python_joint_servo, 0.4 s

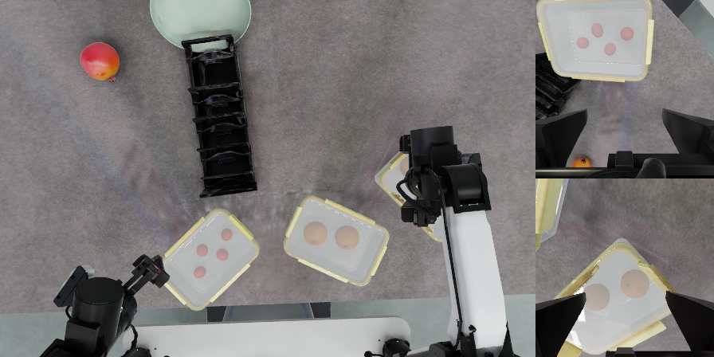R joints 4 121 109 -79 9 93, 408 -299 107, 1 -16 -99, 100 1 1, 92. L joints -18 75 73 -73 -1 -60, 248 223 176, 23 -7 -97, -65 73 -21, 92. Camera 447 -16 856, -4 0 -100, -3 -100 0
right.servo_j([0.062, 2.118, 1.909, -1.371, 0.164, 1.627])
right.gripper.move(0.092)
left.servo_j([-0.316, 1.306, 1.274, -1.281, -0.023, -1.047])
left.gripper.move(0.092)

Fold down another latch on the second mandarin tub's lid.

right.servo_j([0.131, 2.087, 1.839, -1.334, 0.163, 1.699])
